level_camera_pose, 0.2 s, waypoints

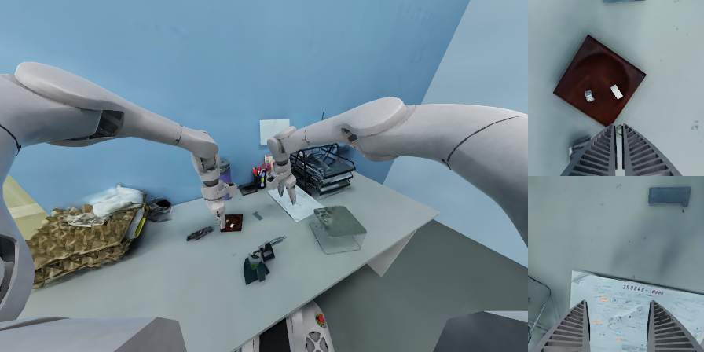R 121 505 625, 19 97 16, -65 0 76, 79. L -203 548 482, 1 100 0, 61 0 -79, 8. Base. Camera 603, 0 50 86, 100 1 0
R530626406519597516435500576079 L449637371501600500561500421008 B500500500

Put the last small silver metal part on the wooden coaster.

R530626406519597515436500577080 L456637381501600500561500421003 B500500501
